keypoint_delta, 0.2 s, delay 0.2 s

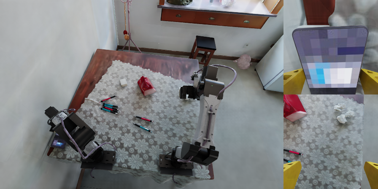R 287 646 451, 4 87 49, 100 -2 -6, 94. L -471 926 346, -34 94 4, 93 34 -13, 77. Camera 968, 2 82 57, 100 -3 0

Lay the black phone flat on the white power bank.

R500500500 L492506501455485506534511495
